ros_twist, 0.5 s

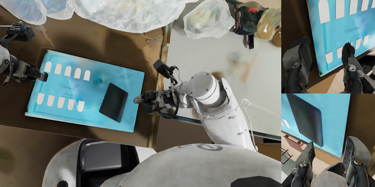R 271 -50 53, 2 54 -84, -25 -81 -53, 49. L 361 279 49, -2 -52 -86, -26 -83 50, 49. Camera 148 199 852, 18 -29 -94, -6 -96 29

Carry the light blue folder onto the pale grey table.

right_twist: {linear: {x: -0.004, y: 0.000, z: -0.034}, angular: {x: 0.00, y: 0.00, z: 0.00}}
right_gripper: {position: 0.048}
left_twist: {linear: {x: -0.005, y: 0.000, z: -0.036}, angular: {x: 0.00, y: 0.00, z: 0.00}}
left_gripper: {position: 0.048}
